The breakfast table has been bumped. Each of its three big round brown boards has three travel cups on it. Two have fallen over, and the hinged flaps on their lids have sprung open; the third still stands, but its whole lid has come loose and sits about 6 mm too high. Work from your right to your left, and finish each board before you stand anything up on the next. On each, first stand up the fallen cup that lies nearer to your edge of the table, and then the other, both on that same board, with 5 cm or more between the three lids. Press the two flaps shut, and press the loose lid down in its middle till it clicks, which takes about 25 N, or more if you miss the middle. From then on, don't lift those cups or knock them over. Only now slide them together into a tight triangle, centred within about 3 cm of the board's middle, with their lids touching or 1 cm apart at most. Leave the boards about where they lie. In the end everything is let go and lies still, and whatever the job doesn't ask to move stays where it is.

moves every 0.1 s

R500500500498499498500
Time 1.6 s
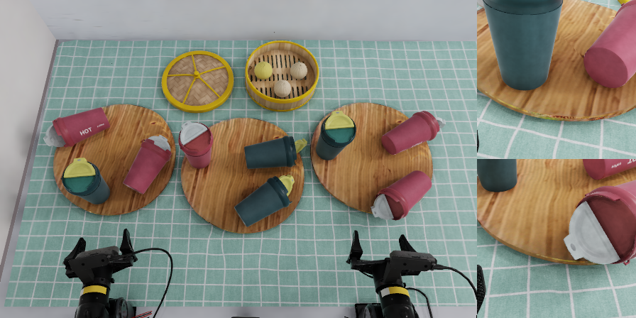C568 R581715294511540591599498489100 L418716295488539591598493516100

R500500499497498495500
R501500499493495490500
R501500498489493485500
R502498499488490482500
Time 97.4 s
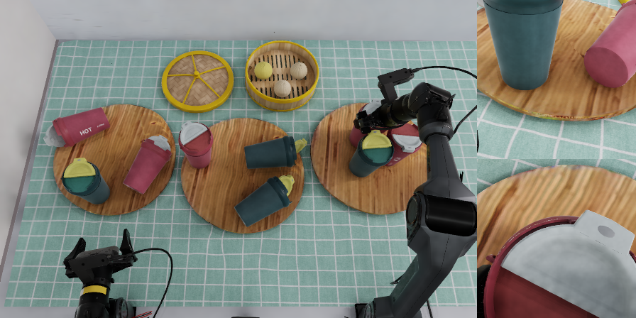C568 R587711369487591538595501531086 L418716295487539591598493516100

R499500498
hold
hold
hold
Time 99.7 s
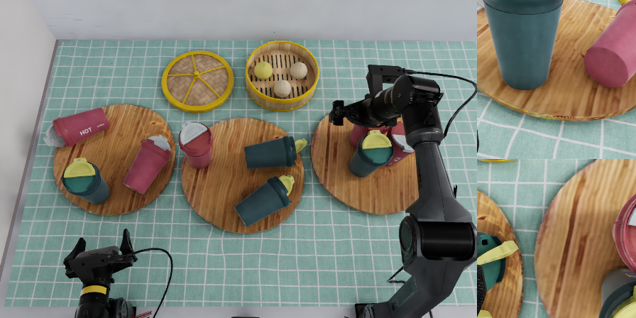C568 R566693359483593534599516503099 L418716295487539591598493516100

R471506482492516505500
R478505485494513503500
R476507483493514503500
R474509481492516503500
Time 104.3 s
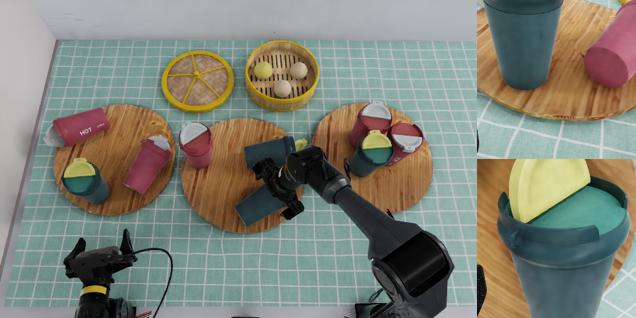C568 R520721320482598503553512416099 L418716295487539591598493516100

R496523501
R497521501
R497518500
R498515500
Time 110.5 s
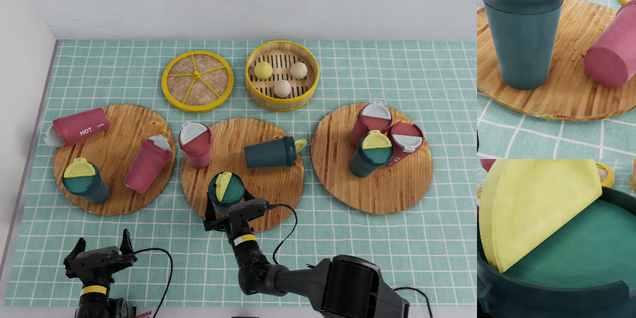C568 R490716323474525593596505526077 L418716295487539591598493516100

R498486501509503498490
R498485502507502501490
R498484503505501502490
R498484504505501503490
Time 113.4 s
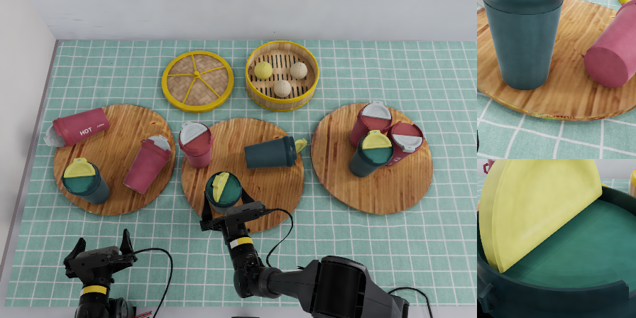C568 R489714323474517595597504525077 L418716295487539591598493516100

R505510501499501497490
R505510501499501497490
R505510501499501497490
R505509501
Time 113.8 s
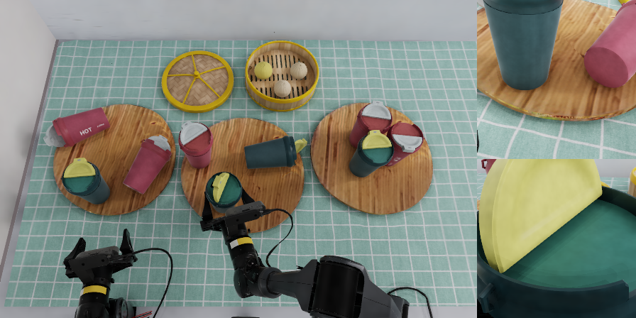C568 R489715323475518595597503525077 L418716295487539591598493516100

R504506501
R503503500
hold
hold
hold
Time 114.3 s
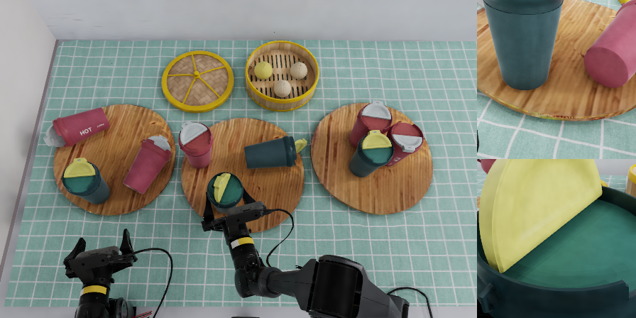C568 R490716323475518595597502525077 L418716295487539591598493516100

R501501500499500500523
R500501500499500500523
R500501500499500500515
R500502499
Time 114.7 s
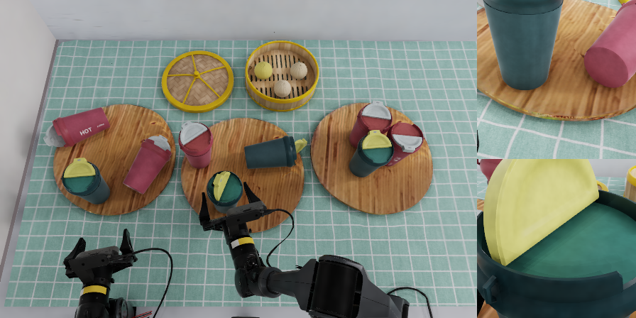C568 R490716324476518595597502524099 L418716295487539591598493516100

R500502499
R500502499
hold
R501499496
R502497492
R504490483498500498500
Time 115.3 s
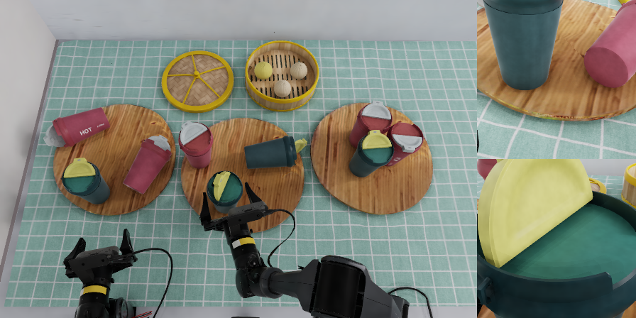C568 R491715323476519595597503524099 L418716295487539591598493516100

R505485475498500497500
R508477464497499496500
R510472456496499496500
R503470460492497502500
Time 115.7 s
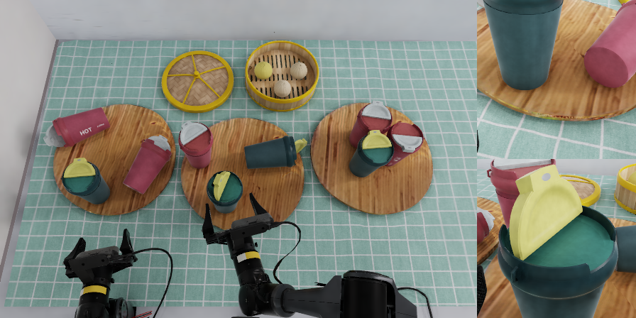C568 R494709315478522595597501523099 L418716295487539591598493516100

R500500500500500500500
R500500500500500500500
hold
hold
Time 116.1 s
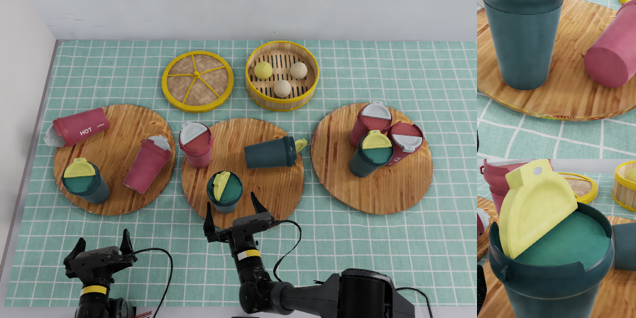C568 R494709315478522595598502522099 L418716295487539591598493516100

hold
R499497500499499502500
R498493501498499505500
R498485504495498512500
R497478506493496518500
R496473507492495522500
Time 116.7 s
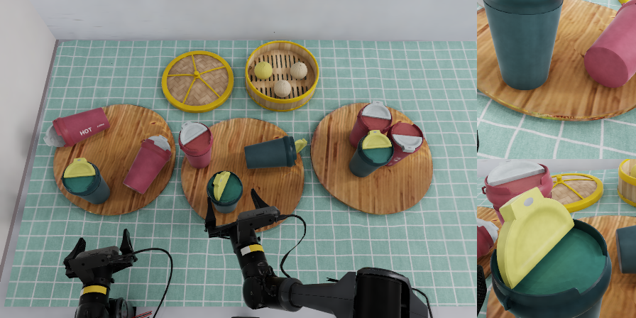C568 R494704317474524594596517522099 L418716295487539591598493516100

R496470507492494523500
R497468508491493523500
R498467508491493522500
R499466509491493522500
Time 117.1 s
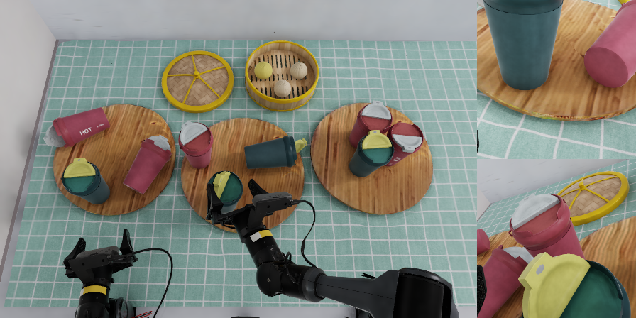C568 R495693320463524590586544523099 L418716295487539591598493516100

R501466509492493522500
R503466510491493521500
R505467511490493521500
R507470512487493519500
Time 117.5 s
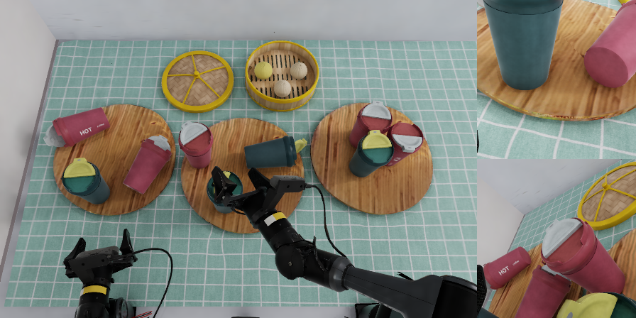C568 R497683324453523585571567521099 L418716295487539591598493516100

R508472512486493519500
R509480513483495516500
R510487513481497514500
R510498513479499509500
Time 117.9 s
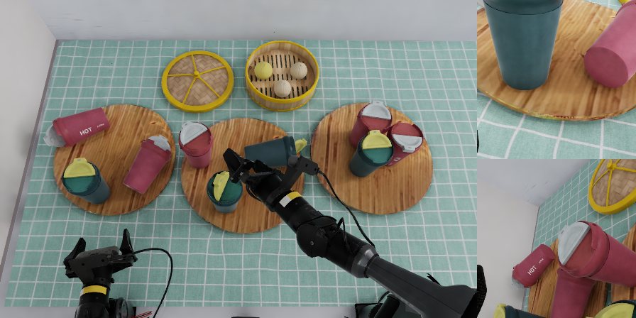C568 R502679329446531578556582507099 L418716295487539591598493516100

R511505513478501507500
R511511512478503505500
R511515512477505503500
R511520512477507502500
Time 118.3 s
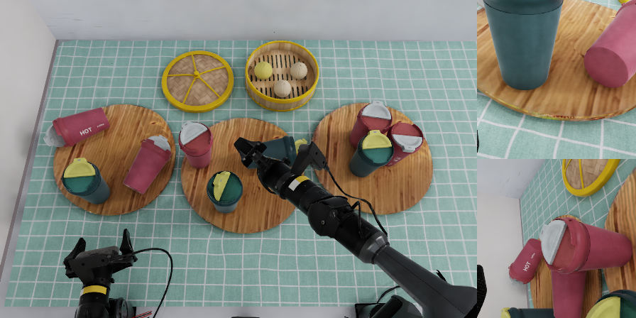C568 R506682333446545571550585483099 L418716295487539591598493516100

R511525513476508500500
R512528513477510498500
R513529512478510497500
R514529512478512498500
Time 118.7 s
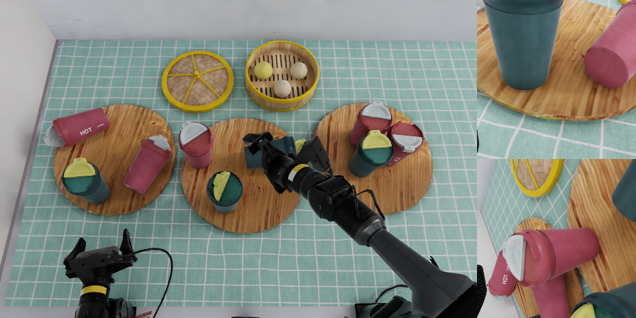C568 R511690336454563562546577456099 L418716295487539591598493516100

R514529511479512497500
R514528511479513497500
R514528511479513496500
R515527511480514496500
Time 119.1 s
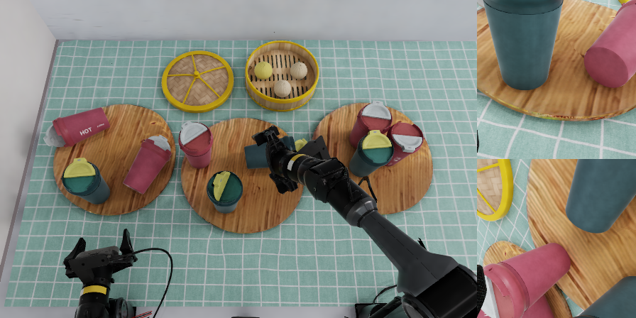C568 R516699339464578552538563432099 L418716295487539591598493516100

R515527510480515495500
R516527511481516494500
R516526512481516494500
R516523513482515493500
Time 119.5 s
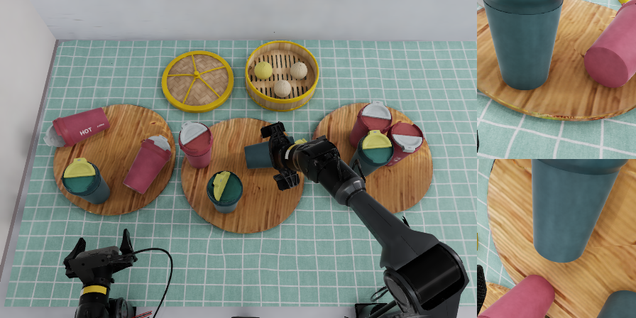C568 R520707342475589539527545415099 L418716295487539591598493516100

R515520512485513493500
R513516511487511494500
R509511507492507496500
R508508507494505496500
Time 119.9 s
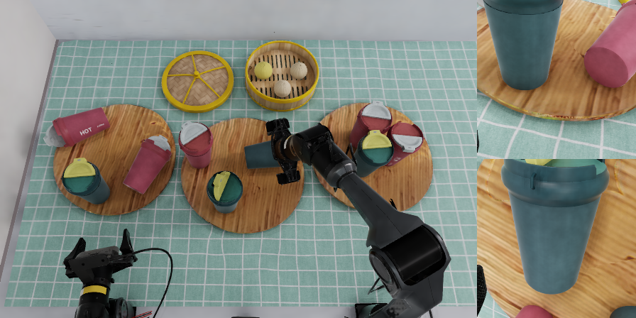C568 R523711344483594529519532407099 L418716295487539591598493516100

R507506508495504496500
R508505509495504496500
R509505509495505496500
R508506509496504496500
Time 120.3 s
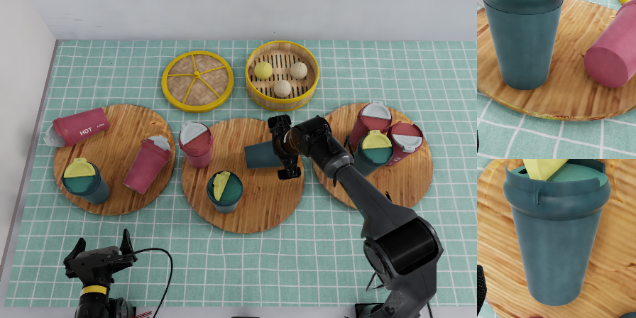C568 R525712347487596526516528405099 L418716295487539591598493516100

R508506508496504496500
R507505507496503497500
R505504504497502497500
R504503503498501498500
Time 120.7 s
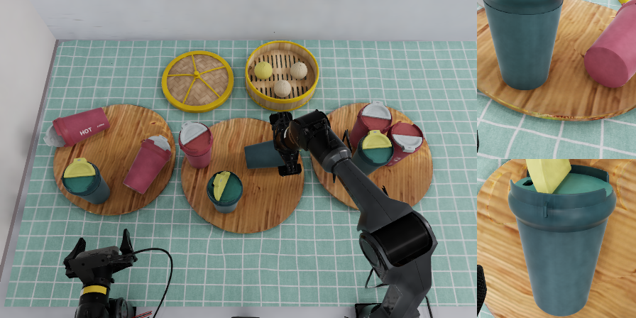C568 R526713349489597524514525404099 L418716295487539591598493516100

R503503502
R503503502
R503503502
R502502501
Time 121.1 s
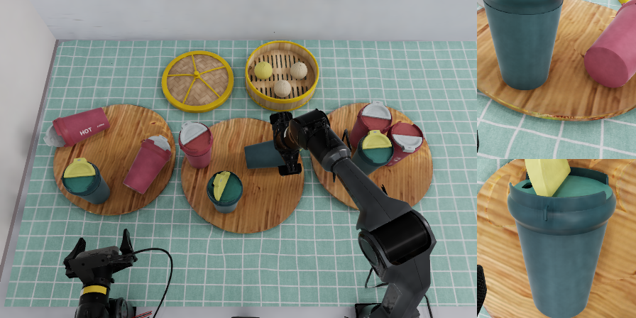C568 R526713349489597523514524404099 L418716295487539591598493516100

R502501501
hold
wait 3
R500504501499500501500
R500509502497500503500
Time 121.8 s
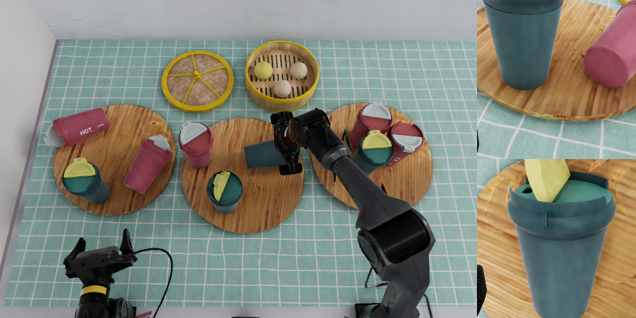C568 R527714349490597522514523404099 L418716295487539591598493516100

R500519506493500507500
R498526508489499511500
R497520505491499510500
R495518503494499507500
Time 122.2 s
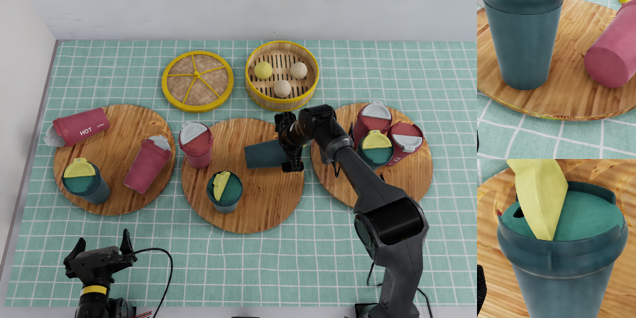C568 R528722352483598513511515402099 L418716295487539591598493516100

R493516502496499505500
R492516503497499505500
R493515503498499505500
R493512502499499504500
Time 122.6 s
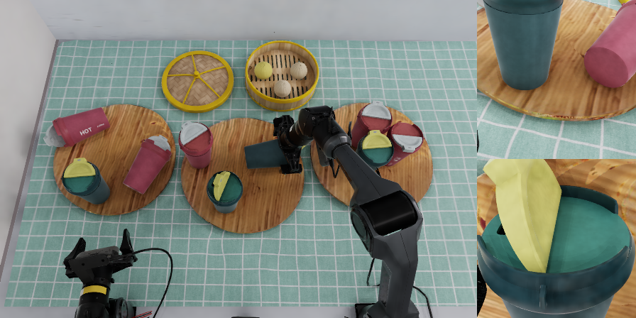C568 R528727352480598508511511401099 L418716295487539591598493516100

R493509503
R494508502
R494508502
R494509501
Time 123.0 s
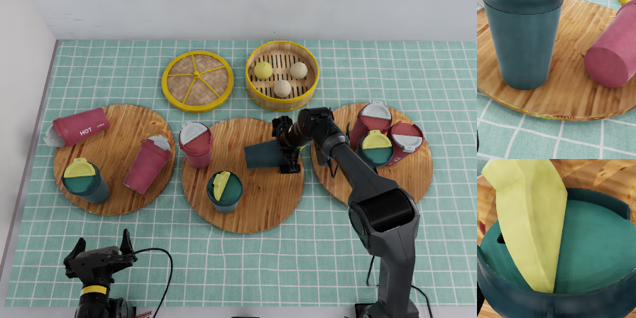C568 R527730353479597509511511401099 L418716295487539591598493516100

R494509500
R494507499
R494505498
R495504497
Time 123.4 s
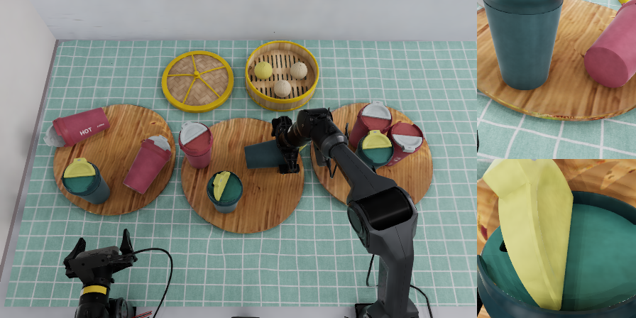C568 R527731354479597509511512401099 L418716295487539591598493516100

R495503497
R495502497
R495502497
R496502497
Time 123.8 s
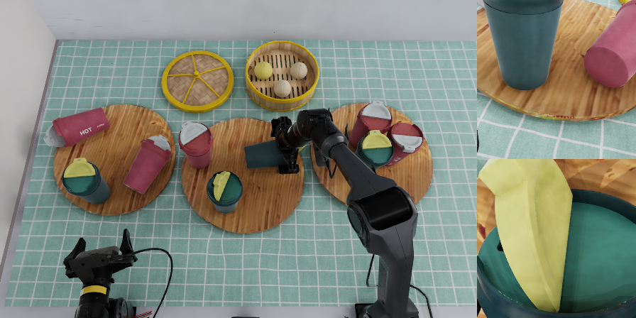C568 R526732354478597509511512401099 L418716295487539591598493516100

R497502498
R498500499
hold
hold
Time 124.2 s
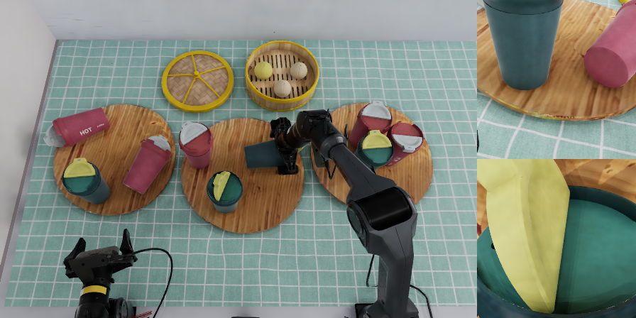C568 R526732353477597509511512401099 L418716295487539591598493516100

hold
hold
R500500500500500500467
R500500500500500500467
R500500500500500500481
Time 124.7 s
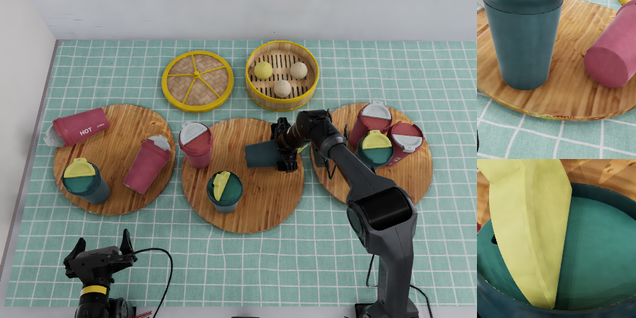C568 R526732353477597509511512401078 L418716295487539591598493516100

R500500500500500500489
R500500500500500500489
R500500500500500500489
R500496500
R500492500
R500481500503498499490
R498470502506496499490
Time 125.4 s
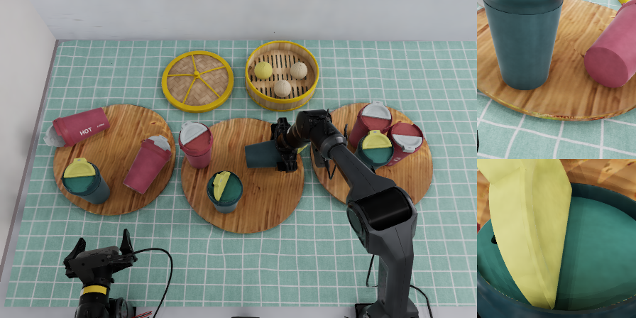C568 R526731353477597509512511401078 L418716295487539591598493516100

R497465504512492498490
R495462507518488498490
R495465510521485497490
R495471511522484496490
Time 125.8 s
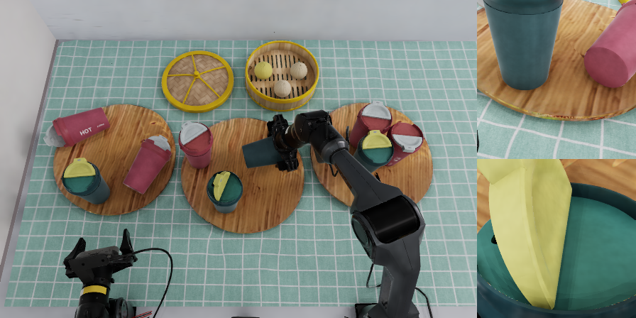C568 R524724353478596518525524406078 L418716295487539591598493516100

R495475511522483496490
R495477511523483496490
R494477511523483496490
R494476511523483496490
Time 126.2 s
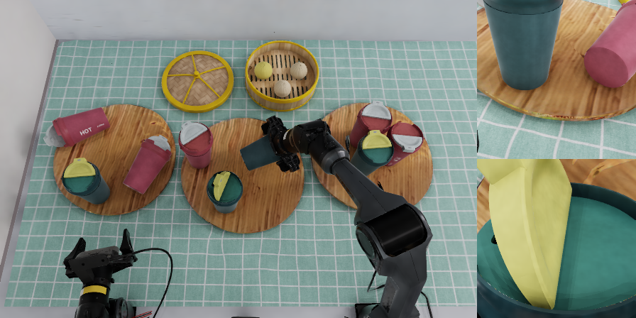C568 R522722354478592532543539419078 L418716295487539591598493516100

R494476511523483495490
R494476511523483495490
R493476511523483495490
R493476511523483494490
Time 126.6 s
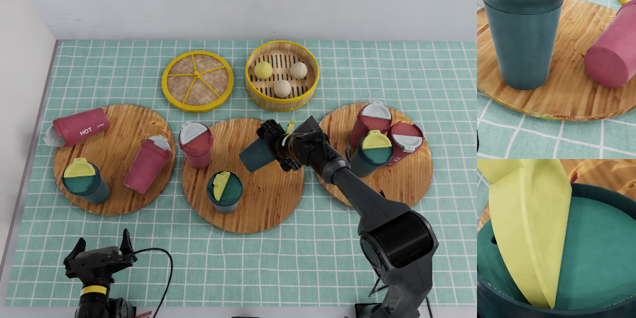C568 R521720355477586545560549437078 L418716295487539591598493516100

R493476510523483494490
R493475510524483494490
R493475510524483493490
R493475510524483493490
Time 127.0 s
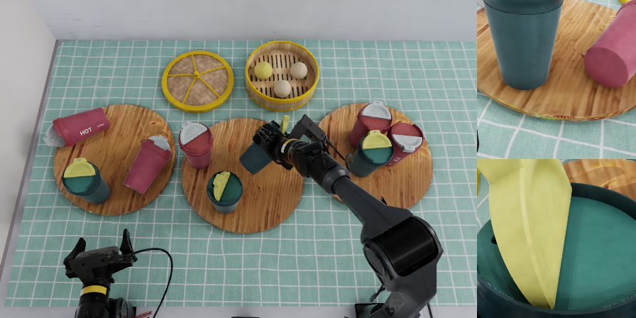C568 R519718356474579555574553459078 L418716295487539591598493516100

R493475510524484493490
R493475509524484493490
R492475509524484493490
R492475509525484492490
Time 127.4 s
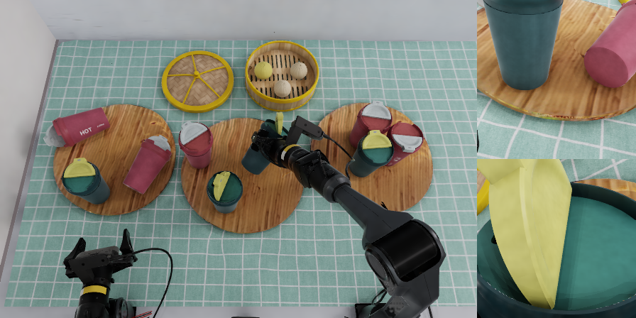C568 R518717357471571565585550483078 L418716295487539591598493516100

R491475509525484492490
R491474508525485492490
R490475508525485491490
R491475508525486492490
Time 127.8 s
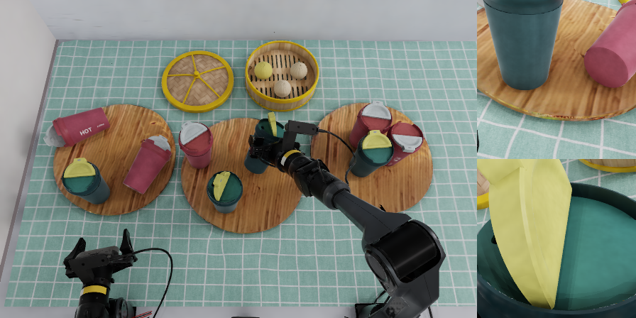C568 R517716358467561572591540508078 L418716295487539591598493516100

R491476508525487493490
R490478507525487493490
R488481506526486491490
R487484504525486491490
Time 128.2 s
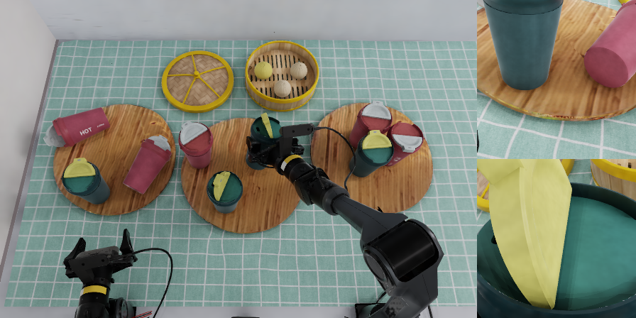C568 R515715359462549578592527528078 L418716295487539591598493516100

R486487503524487492490
R486487502522488494490
R487486502519490496490
R488485501517491498490
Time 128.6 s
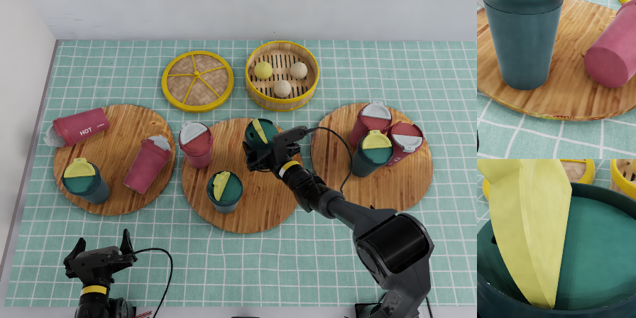C568 R512716358456539581590512543078 L418716295487539591598493516100

R488485500515492499490
R487486499515492499490
R488486499513493500490
R491485501510495501490
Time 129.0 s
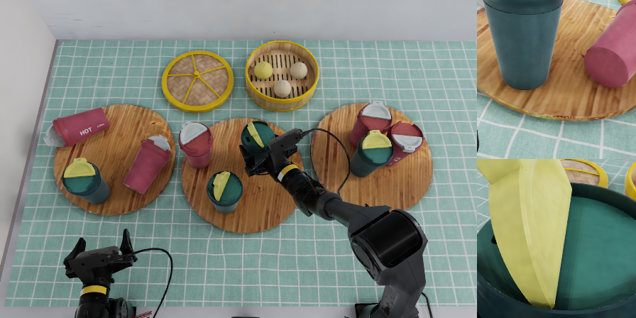C568 R510716357452533581587505550078 L418716295487539591598493516100

R494484502507497502490
R495484502506498502490
R495485502506498503490
R495485502506498503490
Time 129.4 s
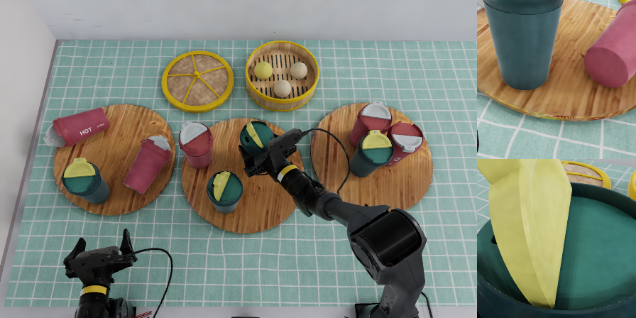C568 R509715357450531581586504551078 L418716295487539591598493516100

R496486502505498502490
R498491501503499501490
R498494501
R499494501
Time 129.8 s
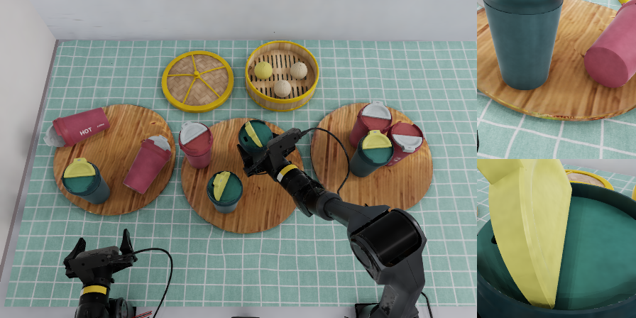C568 R508714357449529581585503552078 L418716295487539591598493516100

R499495502
R500495502
R500496501
R499496501
R499496501
R500497501
hold
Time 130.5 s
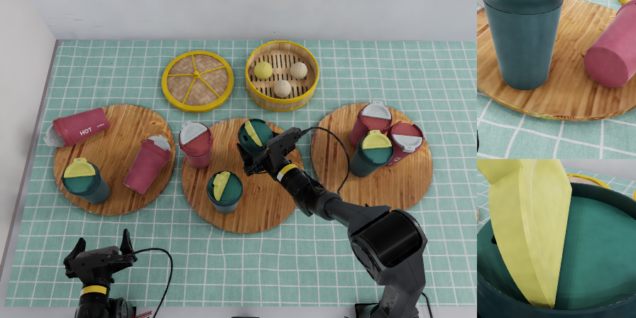C568 R508713358449528581585503552078 L418716295487539591598493516100

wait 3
R500503500
R500505500
R500507501
R501510501499500499490
R501514501
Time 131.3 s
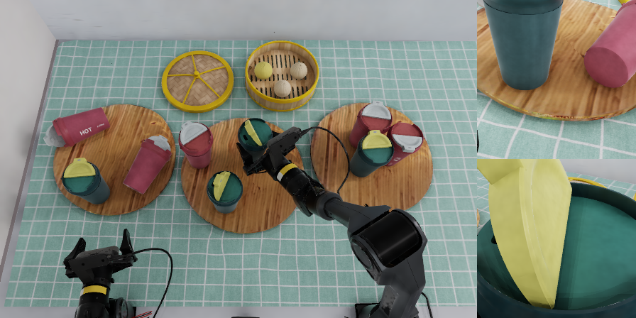C568 R508713358449527581585503553078 L418716295487539591598493516100

R502515501
R502515501
R502515501
R502513501
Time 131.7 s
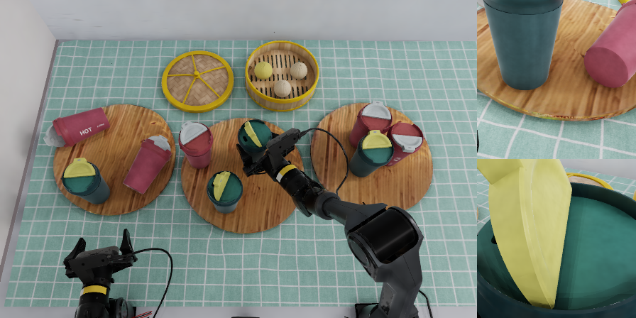C568 R508715358449527581585503553078 L418716295487539591598493516100

R502511501
R503509500
R503509500
R503509500
R503509500
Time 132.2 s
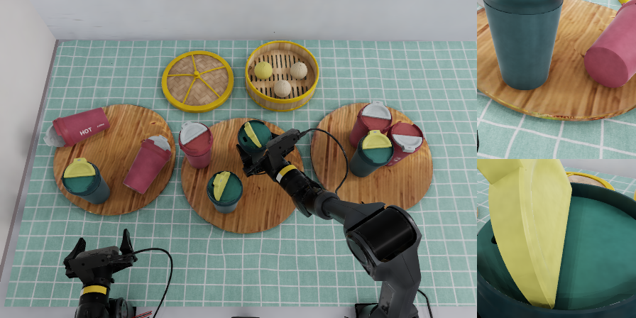C568 R508715358449527581585503553078 L418716295487539591598493516100

R503508500
R502506500
R501504500
R501502499
